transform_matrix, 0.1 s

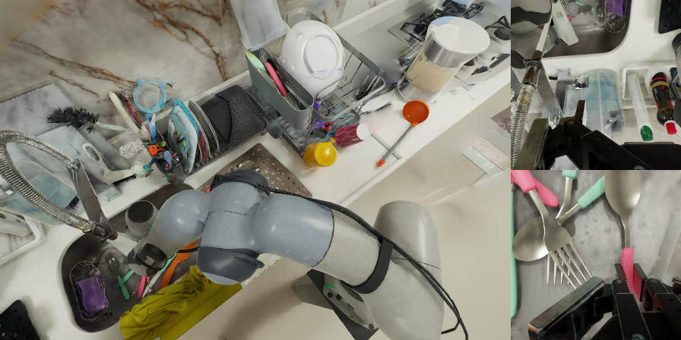R 544 204 18, 18 30 -94, 90 34 28, 14. L 346 352 594, 48 2 -88, 2 100 3, 88. Camera 131 -47 1014, 36 -26 -90, -58 -81 0
right matrix: -0.406 0.897 0.175 0.544 0.890 0.344 0.298 0.204 0.207 0.277 -0.938 0.018; gripper: 0.014
left matrix: -0.876 0.020 0.482 0.346 0.031 0.999 0.016 0.352 -0.481 0.029 -0.876 0.594; gripper: 0.088

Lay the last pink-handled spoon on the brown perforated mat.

right matrix: -0.406 0.897 0.174 0.542 0.890 0.345 0.299 0.204 0.208 0.276 -0.938 0.022; gripper: 0.000
